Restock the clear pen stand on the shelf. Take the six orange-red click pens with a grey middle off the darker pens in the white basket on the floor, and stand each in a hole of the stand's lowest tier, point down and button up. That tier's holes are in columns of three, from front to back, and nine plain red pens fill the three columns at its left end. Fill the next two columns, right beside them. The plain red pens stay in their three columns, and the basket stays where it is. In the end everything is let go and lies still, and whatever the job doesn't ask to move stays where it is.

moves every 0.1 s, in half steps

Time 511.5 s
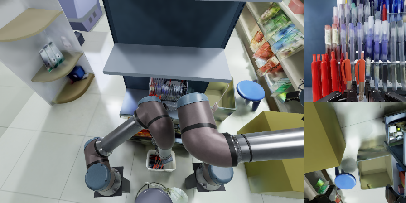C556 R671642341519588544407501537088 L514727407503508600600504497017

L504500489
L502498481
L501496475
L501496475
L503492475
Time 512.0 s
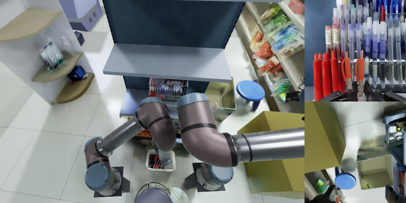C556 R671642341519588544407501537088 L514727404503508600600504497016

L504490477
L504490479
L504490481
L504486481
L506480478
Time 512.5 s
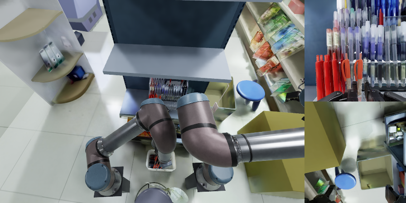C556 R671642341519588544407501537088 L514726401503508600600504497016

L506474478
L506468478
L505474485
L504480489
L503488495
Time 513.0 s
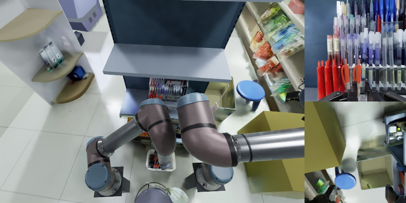C556 R671642341519588544407501537088 L515723399503508600600504497016

L502492498
L502496498
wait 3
L505496497
L515490493498502498500
L531482482494506499500
L547474470489512498500
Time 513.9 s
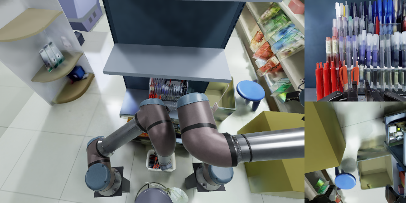C556 R671642341519588544407501537088 L517721397504509600600503496016

L562468455484516499500
L572466439479520498500
L575466424475522499500
L570472409471522500500
L559480399469520500500
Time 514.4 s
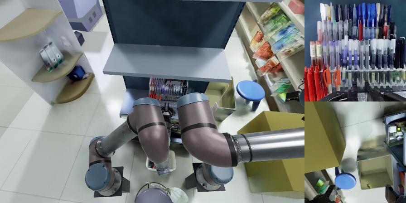C556 R671642341519588544407501537088 L527716388514519597599502486016

L543490389467518500500
L524500385466516503500
L504512385466514505500
L486520391468510504500
L470528398471508506500
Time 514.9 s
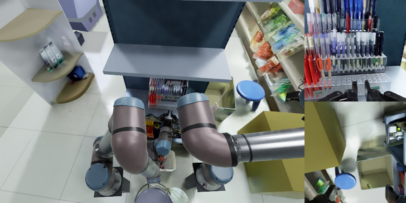C556 R671642341519588544407501537088 L531716371521536591597500477016

L459532408475504507500
L454532423479502506500
L455528440483500505500
L465522456489500504500
L476514472493500504500
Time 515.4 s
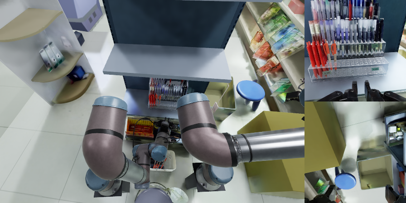C556 R671642341519588544407501537088 L525720360521545587597500476016

L487510484
L492506491
L497504496
hold
hold
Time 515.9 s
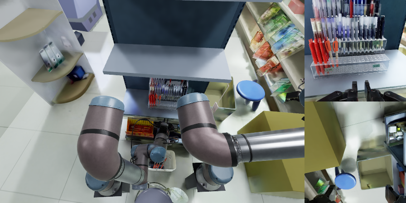C556 R671642341519588544407501537088 L524721359521547586597501476016

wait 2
L502506498497498496500
L504512497495496493500
L507522496491492487500
L511532496489490484500
L513542495484486479500
L515552495481484475500
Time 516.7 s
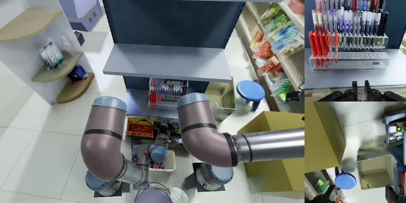C556 R671642341519588544407501537088 L525724358521549585598494479016

L519560492478480472500
L521570492475476466500
L522578489472472463500
L522588487469468459500
L522596487467464458500
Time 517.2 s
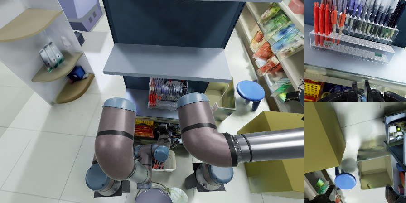C556 R671642341519588544407501537088 L528735357520557580596474495016

L522604486465460456500
L519612484464456454500
L519618482462450452500
L517624480460446451500
L514628477460442451500
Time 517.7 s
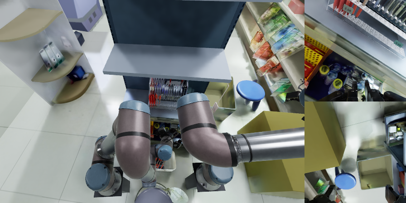C556 R671642341519588544407501537088 L531752354517567572585453523016

L509634476460438451500
L507638474458434451500
L503640473458432453500
L498644472458428453500
L494644469459424455500
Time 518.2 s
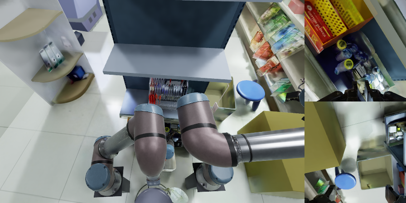C556 R671642341519588544407501537088 L532772350513578561558444560016

L489646467459422457500
L487646464461420459500
L482646463462418461500
L478644462462416465500
L474642462465414466500
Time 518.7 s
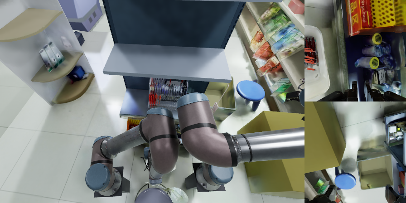C556 R671642341519588544407501537088 L530794345508587548515451586016

L470638461466414470500
L468634460466414474500
L465630458469416476500
L463624458469418480500
L461618459472420481500
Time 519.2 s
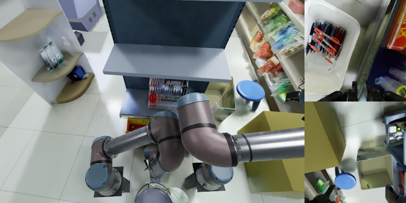C556 R671642341519588544407501537088 L525813339502594534470468590016

L459612459475422485500
L460604461477424486500
L460598461477428488500
L460590463480432490500
L462582465482438493500
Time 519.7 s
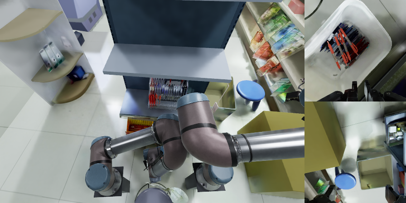C556 R671642341519588544407501537088 L520827333498597523438481576016

L465574468483444495500
L468564472485450497500
L473556475487456496500
L475546478489464498500
L480536483491470498500
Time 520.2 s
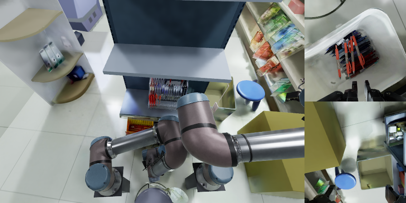C556 R671642341519588544407501537088 L515838329496599514418488557016

L486526489496478499500
L491518494498486500500
L493510495498492500500
L496506499
L498504498
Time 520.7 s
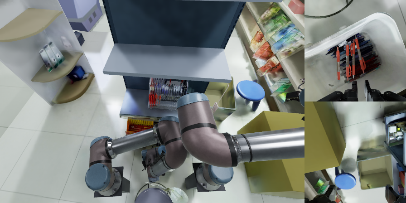C556 R671642341519588544407501537088 L514840327495599512414489551016

hold
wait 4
L499536494500502500500
L496612478500506500500
L486686462500512500500
L477704456500512500500
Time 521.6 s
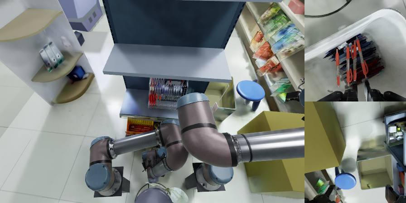C556 R671642341519588544407501537088 L513851325495599512415489552016

L478664463500510500500
L481608475500508500500
L489558486
L495528493
L499512496
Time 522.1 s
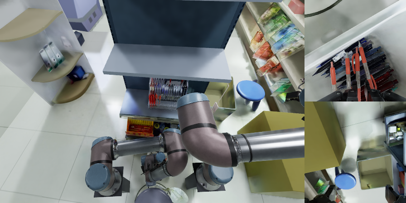C556 R671642341519588544407501537088 L510868322495599512417489555016

L500506498
hold
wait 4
L502506500
L500514500
L500518500
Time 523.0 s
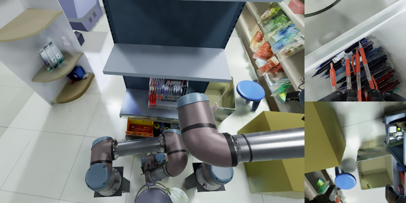C556 R671642341519588544407501537088 L510869322495599512418489556016

L500522500
L500524500
L500524500
L498520500
L498520500
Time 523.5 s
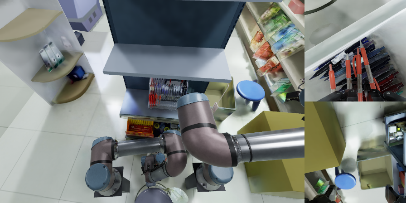C556 R671642341519588544407501537088 L511872322495599512418490556016

L498518500
L498516500
L498516500
L498512500
L498510500
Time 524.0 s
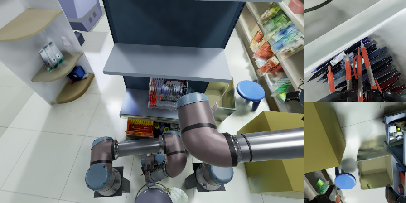C556 R671642341519588544407501537088 L510875322495599512418490556016

L500510500
L500510500
L500510500
L498508500
L498508500
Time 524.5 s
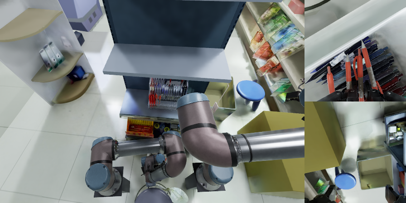C556 R671642341519588544407501537088 L511876322495599512418489556016

L498506500
L498506500
L498504500500498500485
L498502500500498500485
L500502500500498500485
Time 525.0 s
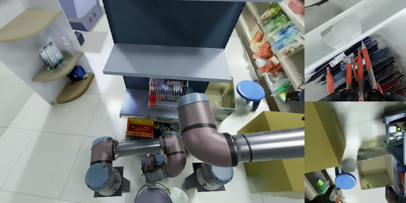C556 R671642341519588544407501537088 L510877321495599512418489556012

L500500502
L500494502500500500493
L500488500500500500493
L500488500500500500493
L500490502
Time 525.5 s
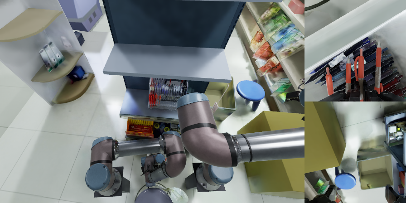C556 R671642341519588544407501537088 L510876321495599512418489556008

L502492502
L502494502
L502496502
L502496502
L502498502
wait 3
L504478501
L511426502
L513360502
L506302501
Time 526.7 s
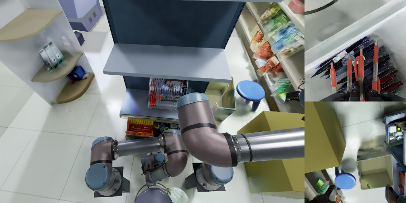C556 R671642341519588544407501537088 L511868322496599512417490556008

L498278498
L489304498
L487358498
L489414498
L492454500
